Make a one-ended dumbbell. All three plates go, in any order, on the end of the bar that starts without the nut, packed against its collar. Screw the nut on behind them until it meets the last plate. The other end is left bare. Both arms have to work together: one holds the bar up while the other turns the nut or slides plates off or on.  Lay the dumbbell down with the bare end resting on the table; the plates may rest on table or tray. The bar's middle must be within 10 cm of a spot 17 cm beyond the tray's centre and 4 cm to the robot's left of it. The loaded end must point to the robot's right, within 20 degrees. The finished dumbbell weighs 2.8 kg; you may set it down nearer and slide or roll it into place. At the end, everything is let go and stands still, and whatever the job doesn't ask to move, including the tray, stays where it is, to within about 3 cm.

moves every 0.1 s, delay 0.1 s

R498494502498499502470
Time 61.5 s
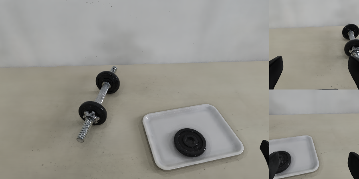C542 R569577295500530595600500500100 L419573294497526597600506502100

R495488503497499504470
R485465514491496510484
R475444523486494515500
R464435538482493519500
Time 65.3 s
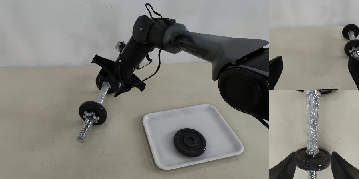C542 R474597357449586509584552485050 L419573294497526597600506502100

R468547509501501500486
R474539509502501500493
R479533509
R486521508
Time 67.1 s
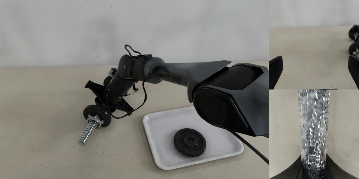C542 R468617355451586516582551474021 L419573294497526597600506502100

R539487490496512502490 L503496502498502500480
R538486488495511503490 L506492504497503500480
R537484487494511504490 L520476515491510500489
R535482488493512505490 L532461525487516500500
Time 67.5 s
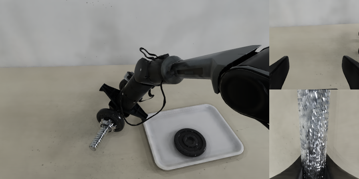C542 R480617350454587517580549466021 L420572294499529596600506499081

R533480492493512506490 L547456538484520501500
R531479497492512507490 L555460546483521502500
R530476502492513509490 L562475550482519503500
R529474506492513510490 L564485551483518504500
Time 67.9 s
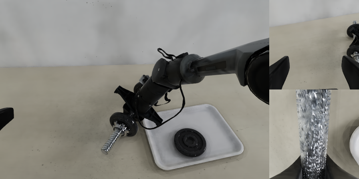C542 R491617346455588514578547458021 L435559307520546587597505475080

R530473508493514510490 L567498548484516505500
R530471510494514510490 L571506544485517505500
R531472514497514508490 L574515538486516505500
R534474517499515507490 L575522533487515505500
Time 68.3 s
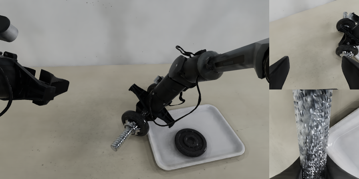C542 R500616346453587510573545448021 L456559323532563571590504456080

R538476519502514505490 L575529526489514505500
R539476521503515504490 L575534521489514506500
R540478523505514503490 L574540514490513506500
R542480524507513501490 L573543510490512506500
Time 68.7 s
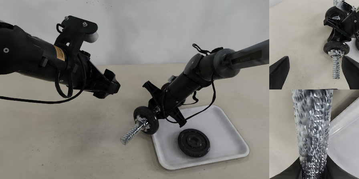C542 R510616347452587512566545440021 L481570333537574556581503441080

R541481525508512500490 L567544503491511506500
R540481526509511500490 L562544500492511506500
R532481524509508500490 L544532498494507504500
R525480521508507500490 L528521497496505502500
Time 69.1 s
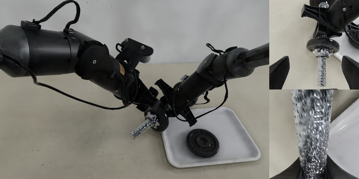C542 R518616350454587516561544435021 L502585335538582543572503431080

R518479519508505500490 L514508498
R513478517507504501490 L507501499
R511478516507504501490 L505498500
R511478516507504501490 L504498500
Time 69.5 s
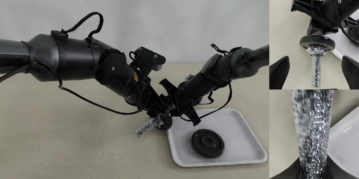C542 R521617351455588518560545434021 L506589334538583540570502429080

R511478515507504501490 L504499499
R511478516507504501490 L503500499
R510479515507503501490 L502500499
R507480514506503501490
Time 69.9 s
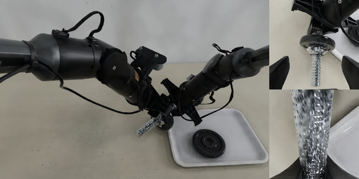C542 R523617351456588519559545433021 L507589334538583540570502429080

R502482512506501501490
R496483509506500501490
R493485507505499501490
R492487505504498501490
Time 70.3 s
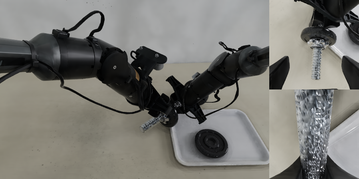C542 R526616353457587522557546432021 L507589334539583540570501429080

R491489504503498501490
R492491503503498501490
R493492503502498501490
R494494502
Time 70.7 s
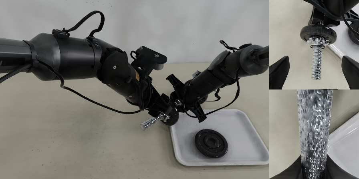C542 R526614354457587523557547432022 L507589334539583540570501429080

R495494502
R497496501
R499498501
R500498501
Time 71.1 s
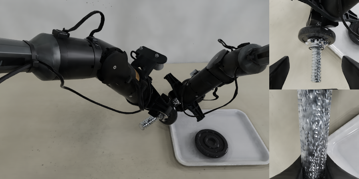C542 R524614354456587523558547434021 L507589334539583540570501429080

R501499502
R501499502
R501499501
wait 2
L504505502499500501490
L507510505498500502490
L515525511495500506495
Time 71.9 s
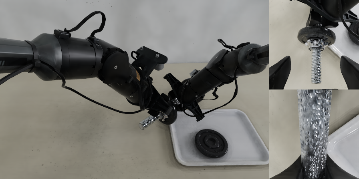C542 R524613354456587523558548434021 L508590335538584539570501429074

L521536516492500509500
L526535508493502508489
L527529497494504507489
L516528495497503504494
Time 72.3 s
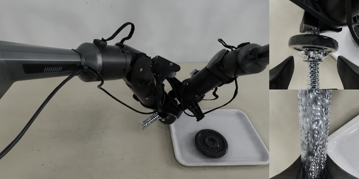C542 R524613354455586523558548434021 L515600338532589532569501427063

L505531498
L497538501500499500500
R497499499 L494547500
R495498498 L483542509498495502500
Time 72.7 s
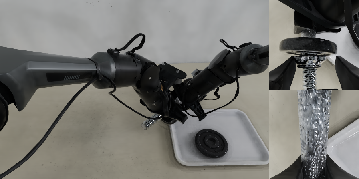C542 R526614355456587524559548435021 L518606339533589532567502426061

R494498499 L475529517498493502500
R494499499 L483495517500494500500
R496500498 L492472515502496498500
R497501498 L501460507
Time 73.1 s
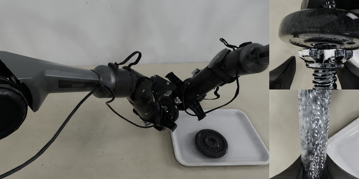C542 R525613355456586524557548434021 L512615342528591530571502429060

R498501498 L505453502
R499501498 L514463491502503498500
R500502498 L522476481501505498500
R500502499 L515502483501504499500
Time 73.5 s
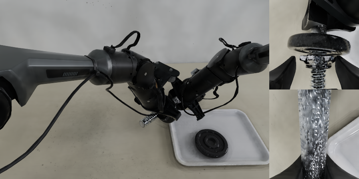C542 R525613355455586524557548433021 L515605341530590531569502428060

R501502499 L505521490
L500532495
L498540497500499500500
L488532508499496501500
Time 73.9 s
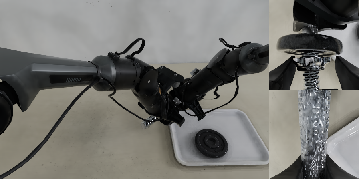C542 R525613354456587524559548435021 L517609339531590531568502427060

L479518519499493500500
L484492518500494499500
L491474514501496499500
L499463506
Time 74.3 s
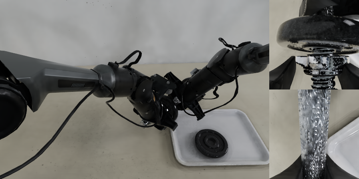C542 R525613355456586524558548434021 L512615341528591530571502429060

L504454502502500499500
R501502498 L514463491502503498500
R500502498 L522476480502506498500
R500502498 L515503482501505499500
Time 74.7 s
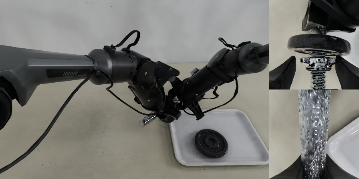C542 R524612355455586524557548433021 L515605341529591531570502428060

R501502499 L505521490
L501532495500500499500
L498540496
L488532507499496500500
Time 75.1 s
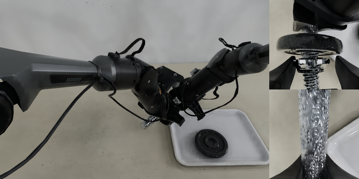C542 R525613354456586524559548435021 L516609339531590531568502427060

L479518519500493500500
L485492519501494499500
L492474514501496499500
L500463506
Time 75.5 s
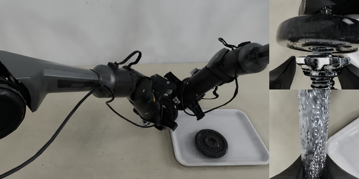C542 R524613355456586524558548434021 L513615341529591531571502429060

L504454502501500499500
R500501498 L513463491502503498500
R500501498 L521477480501506499500
L515503482501505499500
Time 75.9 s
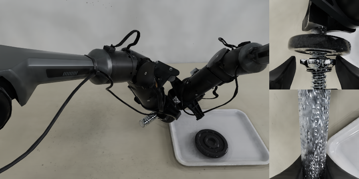C542 R524612355455586524557548434021 L516604340530590531569502428060

L505521490
L501532495500500499500
L499540496
L489531507499496500500
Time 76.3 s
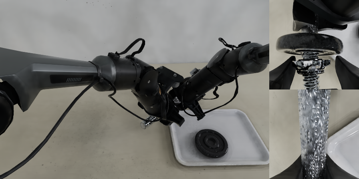C542 R525613354456586524559548435021 L516609339531590531568502427060

L479518519500494500500
L485492519501495499500
L492474514501496499500
L500463505
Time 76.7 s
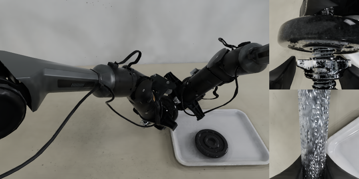C542 R524613355456586524558548434021 L512615341528591531571502429060

L504454503501500499500
L513463492502503498500
L521477480502506498500
L515502482501505499500
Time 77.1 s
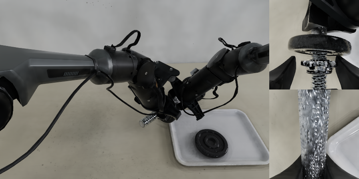C542 R524613355456586524557548434021 L515605341529591531570502428060

L506521489
L500532495500500499500
L498540496
L488532507499496500500
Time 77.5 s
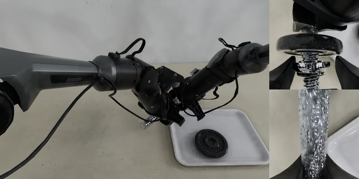C542 R525613354456586524559548435021 L517609339531590531568502427060

L479518520500493500500
L485491519501494499500
L492474514501496499500
L500463506
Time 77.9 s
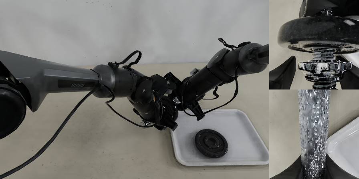C542 R524613355456586524558548434021 L513615341528591531571502429060

L503454503501500499500
L512465491501503498500
L520478480501506499500
L516503482501505499500
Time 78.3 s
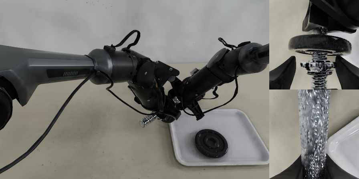C542 R524613355455586524557548434021 L515605341529591531570502428060

L506521489
L500532495500500499500
L498540496
L488531508499496500500
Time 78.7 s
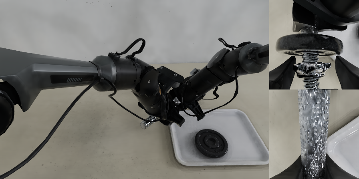C542 R524613354456586524559548435021 L516609339531590531568502427060

L479517520500493500500
L485491519501494499500
L491474514501496499500
L495458494504500495515
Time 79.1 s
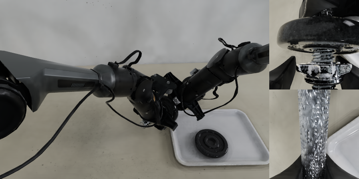C542 R524613355456586524558548434021 L513615341528591530571502429060

L495443480508502492515
L496456483507502492508
L500476491505501495500
L500492498503500497500
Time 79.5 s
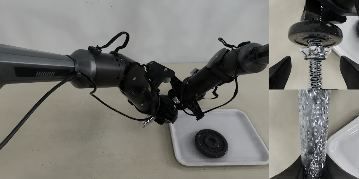C542 R524613355455586524557548434021 L511601337534587535570501428075

L499498500
L500497500
L501494501
L500495501
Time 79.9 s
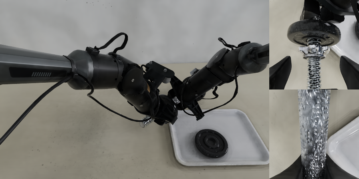C542 R524613355455586524557548434021 L511601337535587535570501428075

L500497501
hold
hold
hold
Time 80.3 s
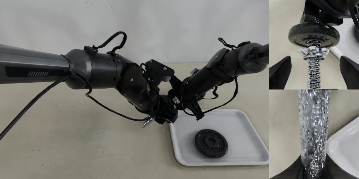C542 R524613355455586524558548434021 L512600337536586536570501429075

R501500500 L496500499500500501515
R501499501500500501490 L492499498499500501515
R501497501498500505490 L491495497499500501508
R501494502497500508490 L491492496
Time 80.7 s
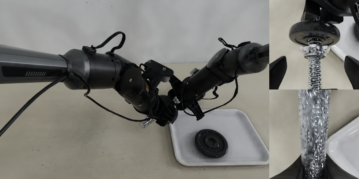C542 R524612354455586524558548435021 L511600336536586536570501429089

R501491504496501512490 L494488498
R501489505495502514490 L496486499
R501487506494502516490 L500483503500500500500
R501485505493502516490 L505479507502500498500
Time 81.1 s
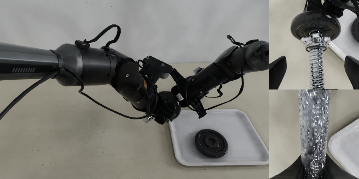C542 R525610356447582521553552433021 L510596335536586537570501429089

R501481505493502517490 L508474510505500495500
R501478505493502518490 L509472511507500493500
R501474505493502519490 L510470513509500491500
R501470505493502519490 L512467515512500488500
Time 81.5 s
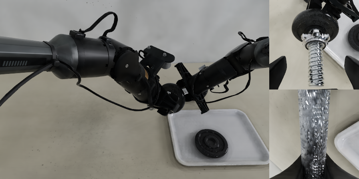C542 R527606358436575518544554428021 L512589338540582541570501429089

R500469505493503518490 L513470516514500486500
R499469503492503518490 L513476517515500485500
R496474501493502516490 L510488514515500485500
R495478499494501514490 L508497511514500485500
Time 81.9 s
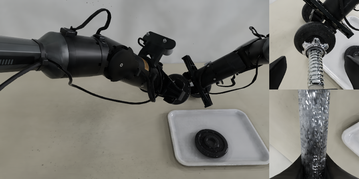C542 R530601361429569517536556425022 L517580342552568552570501429089

R493483497496500511490 L506501510510499490500
R492486496496500510490 L506502510505499495500
R491486496496500509490 L504503508534528529491
R491486496496500509490 L502506506566556561491
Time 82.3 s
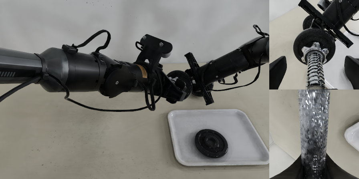C542 R530599361428567517533556424022 L519580344558557558568505427087

R491487496496500509490 L501504506591578585495
R491488495496499509490 L502502506600586593500
R492491495497499507490 L501502506601587595500
R493495494498498504490 L501502506601587595500
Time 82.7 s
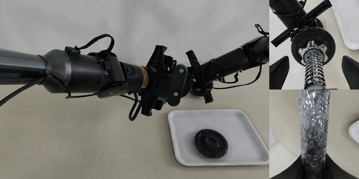C542 R530597362425563518529556422022 L520580345560554559460584463081

R495499495 L500502506601587595500
R497500496 L500503507596581589500
R497501497 L500503507569558565500
R498501497 L499502508538531536500
